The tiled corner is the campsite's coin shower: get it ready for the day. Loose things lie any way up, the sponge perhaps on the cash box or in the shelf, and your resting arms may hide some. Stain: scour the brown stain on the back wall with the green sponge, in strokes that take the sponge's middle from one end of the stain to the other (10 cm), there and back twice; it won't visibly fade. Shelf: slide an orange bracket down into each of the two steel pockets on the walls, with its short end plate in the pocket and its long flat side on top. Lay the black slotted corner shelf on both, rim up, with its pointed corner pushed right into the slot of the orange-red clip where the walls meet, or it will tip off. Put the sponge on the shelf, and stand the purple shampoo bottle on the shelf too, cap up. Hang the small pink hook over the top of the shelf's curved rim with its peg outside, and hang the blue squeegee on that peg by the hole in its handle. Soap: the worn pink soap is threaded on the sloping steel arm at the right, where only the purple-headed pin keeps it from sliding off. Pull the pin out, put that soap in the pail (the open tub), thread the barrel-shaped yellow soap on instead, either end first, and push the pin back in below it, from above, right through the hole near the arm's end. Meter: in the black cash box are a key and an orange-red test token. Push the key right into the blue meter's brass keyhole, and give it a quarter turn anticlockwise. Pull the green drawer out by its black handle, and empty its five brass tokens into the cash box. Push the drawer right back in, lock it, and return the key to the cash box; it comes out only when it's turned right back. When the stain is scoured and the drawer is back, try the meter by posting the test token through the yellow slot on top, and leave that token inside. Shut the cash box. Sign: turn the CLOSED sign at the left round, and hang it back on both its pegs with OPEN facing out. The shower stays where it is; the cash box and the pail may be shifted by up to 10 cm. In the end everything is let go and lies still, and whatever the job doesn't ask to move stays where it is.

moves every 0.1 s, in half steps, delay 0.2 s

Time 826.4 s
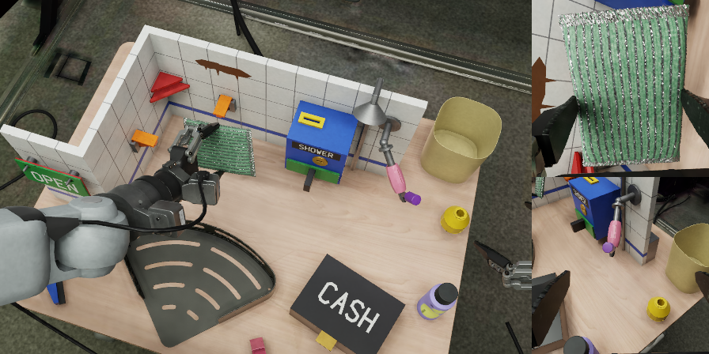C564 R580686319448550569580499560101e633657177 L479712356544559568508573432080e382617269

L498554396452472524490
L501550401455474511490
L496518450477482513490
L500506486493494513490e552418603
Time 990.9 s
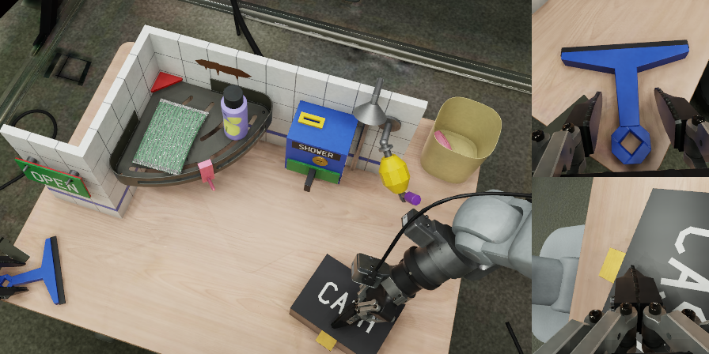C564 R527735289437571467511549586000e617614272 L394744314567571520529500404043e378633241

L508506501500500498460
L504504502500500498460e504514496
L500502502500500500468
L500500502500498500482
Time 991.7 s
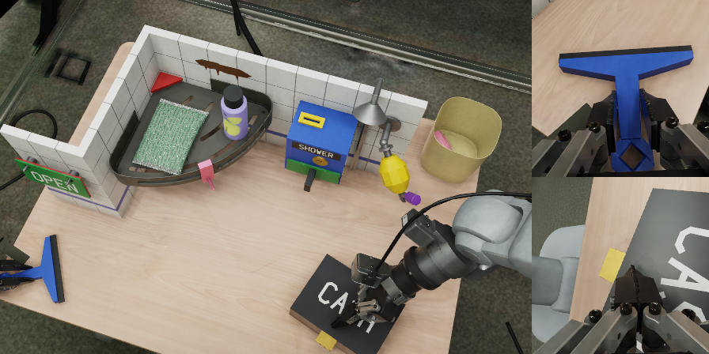C564 R527735289437571467511549586000e617614272 L395745315568571520529500404019e379635241

hold
hold
R511478507 L504472500
R521456512 L506442499500502500490
R537434508500500504540 L549442506499522510490
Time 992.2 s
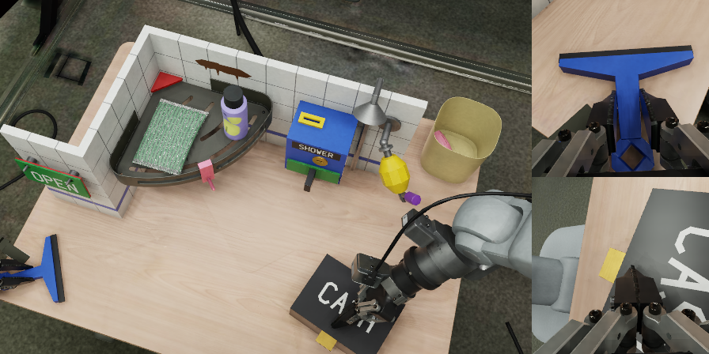C564 R528734289438571468512549586000e618612271 L395744314568570520529500404019e378633241

R548426498500498504540 L594456509500540520490e491442509
R563422489500498502540 L630460513501552522490e496458521
R569418484500498502540e555454435 L637464516503552522490
R576418481498500502540e556460425 L640466512510550521490
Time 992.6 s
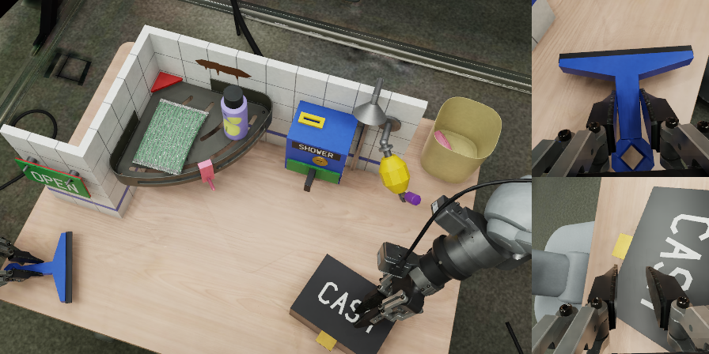C564 R537723290438571468512549586033e623604266 L406736315562578507511500401019e376623242

R570416482498500504540 L639468502516548520490
R572416482500498502533 L640468490526542517490e500486496
R574418481500498502519 L641466486536540514490e498486486
R541448489500500502508 L637468468542536511490
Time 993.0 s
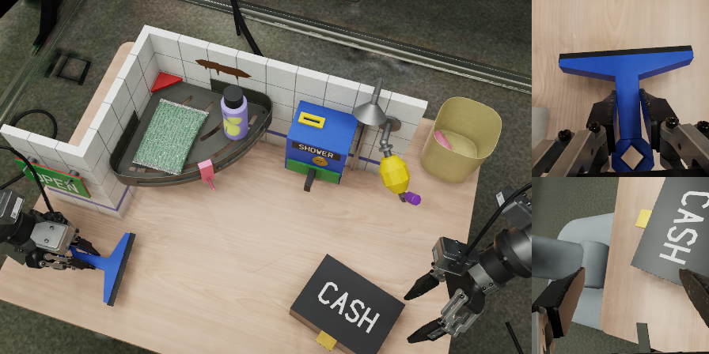C564 R555706286438571468512550586091e633595252 L434730317545589497473510404019e376619244

R510480497e510498483 L637468462547532509490
R495494495e504506496 L631470467550534510490
R496494496 L624472472548536515490e499474528
R496492496 L606478490541536523490e507466594
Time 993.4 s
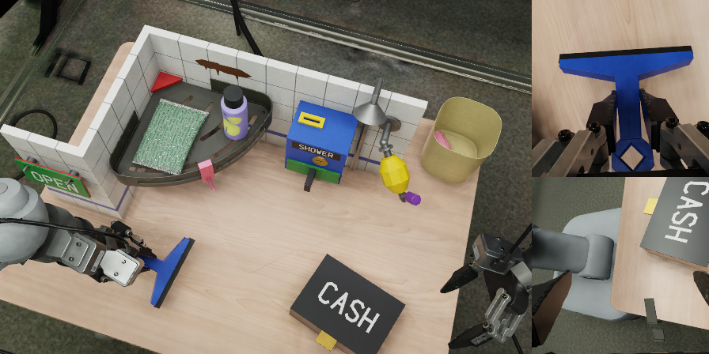C564 R561700285438572468513549586099e636591245 L458725314535591520449537422019e376617243

R496492496 L589484502534538530490
R496492496 L568490528526538537490
R496492496 L547498539521538544490
R496492496 L533498561522536548490
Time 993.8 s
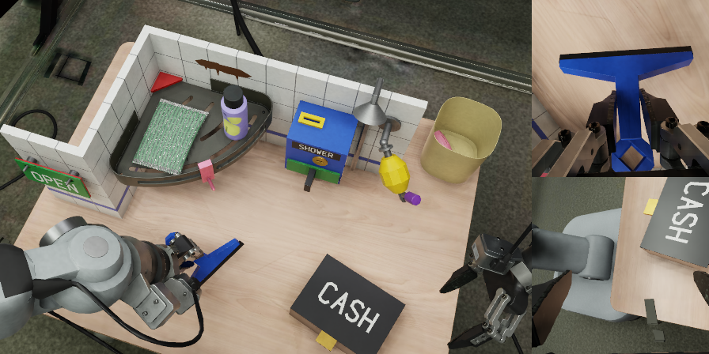C564 R561700285438572468513549586099e636591245 L473722317524590536427541446019e380613260

R498496498 L524498570518532550490
L523498578518532552490e617500637
L522498582520532552490e620510613
L517504542511516527490
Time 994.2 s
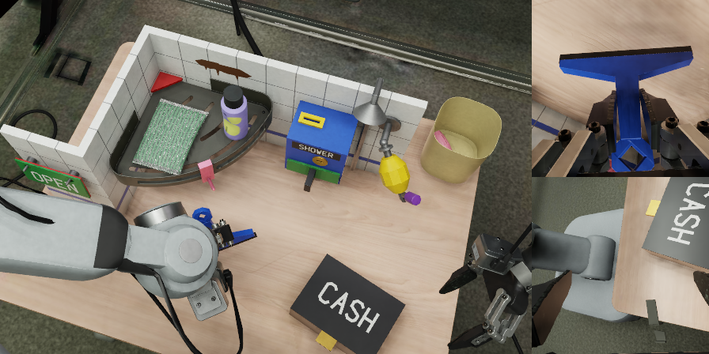C564 R561700285437571468512550586099e636591245 L478721331497588548404511475019e400608297

L510502513503504506490
hold
hold
hold
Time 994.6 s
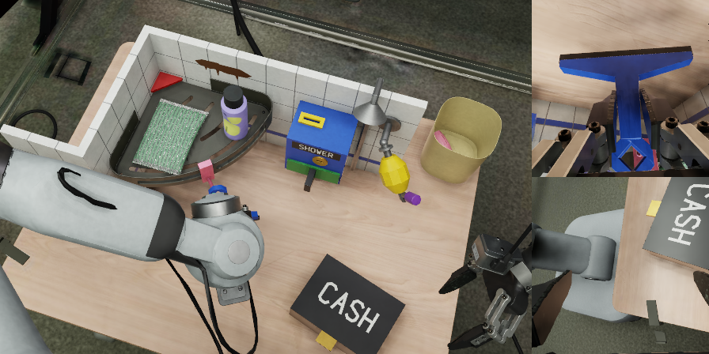C564 R561700285437571468511550586099e636591245 L480722337491585553402500482019e411609307

hold
L498500496
L493500493496500502490
L492502499
L495502509
L495504513502500500490
L495504513
L495506513504500500490
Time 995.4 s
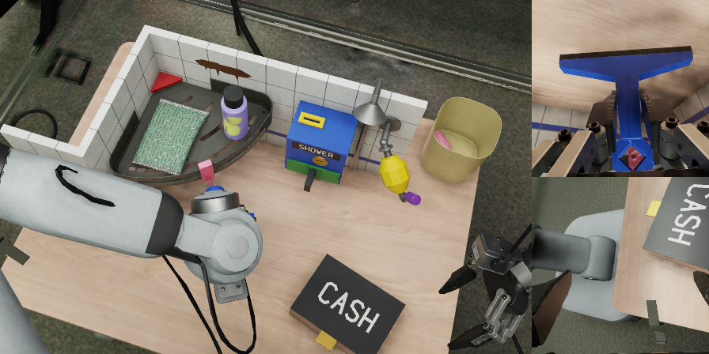C564 R561700285437571468511550586099e636591245 L479722337490585551402499483019e410609307

L495506513e491514493
L493508509e489514493
L493506511
L497504508
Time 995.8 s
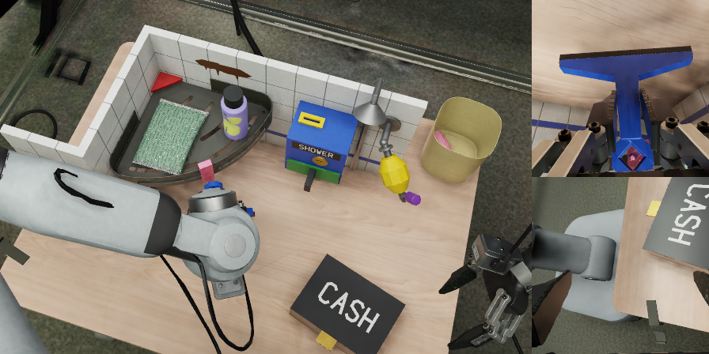C564 R561700285437571468511550586099e636591245 L478723340490584553402499483019e409610306

L497504510502500500490
L497504512
L497504508
L498506504
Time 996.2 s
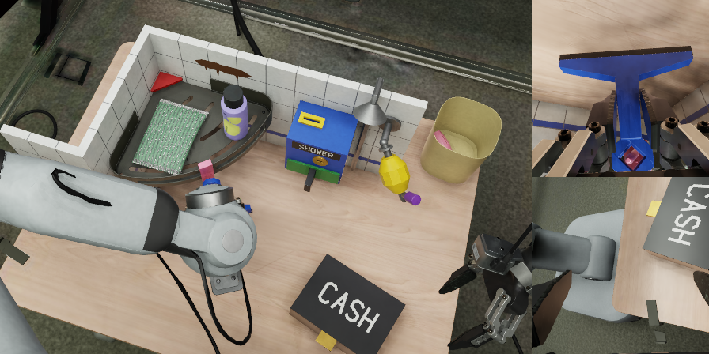C564 R561700285437571468511550586099e636591245 L477724342490584553402499483019e409611305

L498508502502500500490
L498506502e496512496
Le496512496
hold
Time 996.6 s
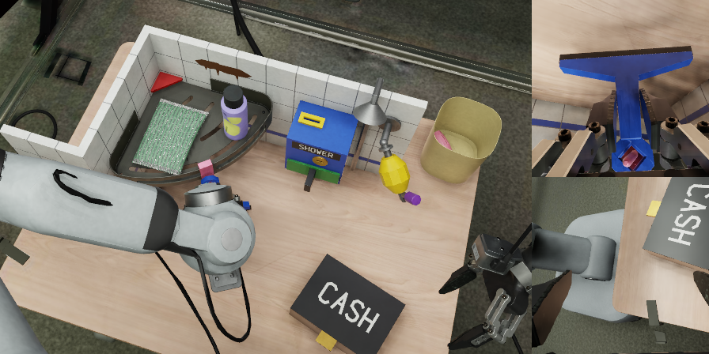C564 R561700285437571468511550586099e636591245 L477725343490583554402499483019e408612305

hold
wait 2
L500500500500500500516
L500500500500500500516
L500500500500500500513
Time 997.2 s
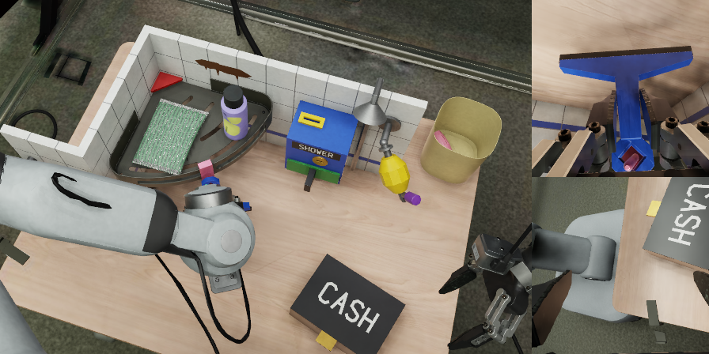C564 R561700285437571468511550586099e636591245 L477725343490583554402500482020e408613305

hold
hold
hold
hold
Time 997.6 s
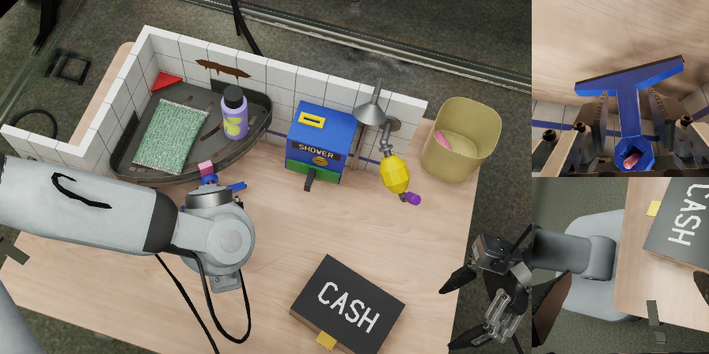C564 R561700285437571468511550586099e636591245 L477725343490583554402500482033e408613305

L502476484
L506450467
L494422466497490488540
L472406471491480477540
